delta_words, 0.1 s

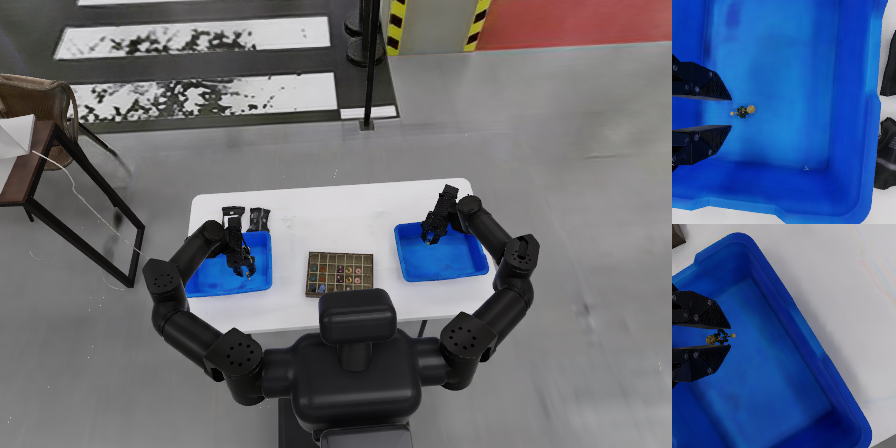R 342 1326 692, 2 100 5, 90 1 -44, 17. L -332 1377 584, 0 100 0, 98 0 17, 27. Camera 1437, 0 87 50, 100 0 0

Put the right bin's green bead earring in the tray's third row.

R left 6 up 1 near 2 ccw 1 tipright 1 close 13 L left 2 down 4 away 3 tipaway 0 open 1
